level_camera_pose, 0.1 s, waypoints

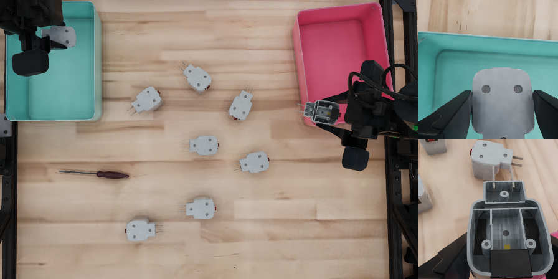R 232 569 71, -65 74 17, 20 -5 98, 42. L -278 588 225, 32 95 2, 9 -1 -100, 41. Camera 700, 2 100 4, 100 -2 0
R558642268435574517520495598042 L430647306532595502509499400041

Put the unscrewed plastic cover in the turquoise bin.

R564642290440580506502495600035 L427660310533594502508500400034
